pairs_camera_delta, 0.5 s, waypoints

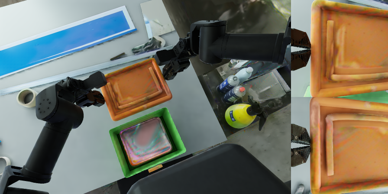R 95 -97 893, -30 38 87, -37 -89 26, 3. L -196 13 856, 31 14 94, 38 89 -26, 2. Camera 986, 0 -28 -96

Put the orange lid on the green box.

R: position x=-8 y=-4 z=-35 rotation rx=-0.3 ry=-1.5 rz=-0.2 grip=-1 | L: position x=+5 y=-6 z=-32 rotation rx=+0.5 ry=+0.6 rz=+0.4 grip=-1
